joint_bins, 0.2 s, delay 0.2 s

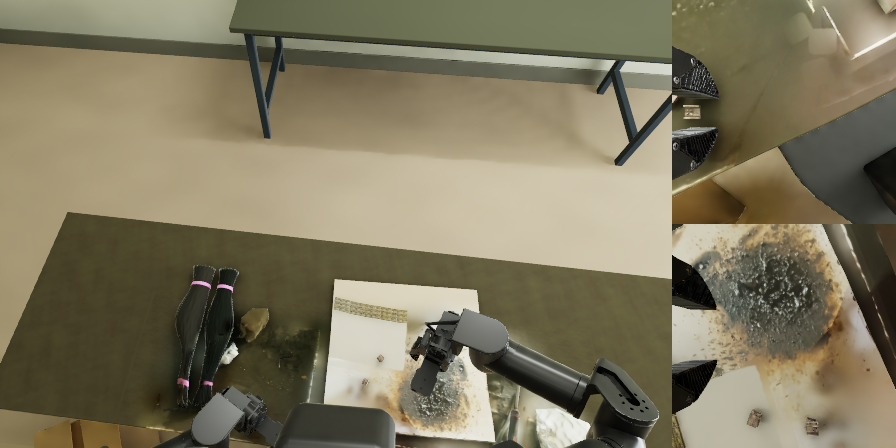R joints -53 -68 79 -121 30 -7 74, 321 -242 137, 0 -1 -100, 47 88 -1, 45. L joints 5 57 -51 -127 -58 26 -72, 191 214 15, 0 0 -100, -83 55 0, 26. Camera 27 4 1374, 50 0 -87, 0 -100 1

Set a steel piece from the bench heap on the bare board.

128 128 128 128 128 128 128 111 128 128 128 127 128 128 128 61
